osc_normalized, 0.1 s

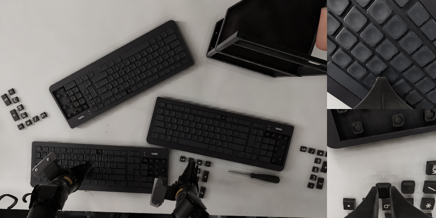R 165 -46 35, -5 -4 -100, 99 -15 -4, 14. L 175 287 26, -9 0 -100, 67 -74 -6, 0. Camera 470 14 872, -10 2 -99, 3 -100 -2

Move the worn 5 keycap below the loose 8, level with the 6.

[0.003, 0.008, -0.046, 0.006, 0.002, 0.001, 1.00, 0.002, 0.002, 0.000, 0.000, 0.000, 0.000, 1.00]
